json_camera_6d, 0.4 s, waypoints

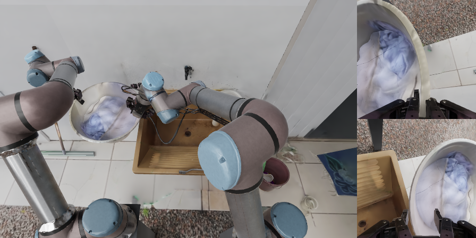R -204 -28 1046, -37 36 86, -87 -45 -18, 50. L -535 -94 1157, 35 59 72, -89 -1 45, 8. Camera 1856, -1 -54 -84
{"right": {"position": [-0.204, -0.028, 1.046], "rotation": [-0.319, 0.815, -0.484, -0.874, -0.451, -0.182], "gripper": 0.050}, "left": {"position": [-0.535, -0.094, 1.157], "rotation": [-0.274, 0.805, -0.526, -0.894, -0.012, 0.448], "gripper": 0.008}}

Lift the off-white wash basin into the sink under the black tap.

{"right": {"position": [-0.225, 0.016, 1.107], "rotation": [-0.344, 0.814, -0.468, -0.863, -0.471, -0.185], "gripper": 0.050}, "left": {"position": [-0.535, -0.094, 1.157], "rotation": [-0.274, 0.805, -0.527, -0.894, -0.012, 0.447], "gripper": 0.000}}
